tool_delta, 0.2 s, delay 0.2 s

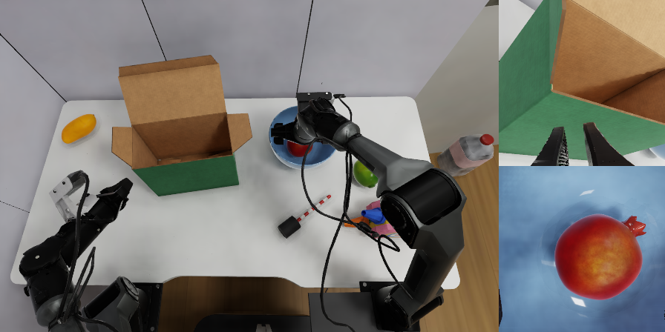R 110 739 411, -2 95 31, 100 3 0, 99. L -300 625 234, 25 48 84, 73 -66 16, 13. Camera 862, -3 91 41, 100 4 0

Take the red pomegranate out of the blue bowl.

R498511549499497496501 L500500500500500500499
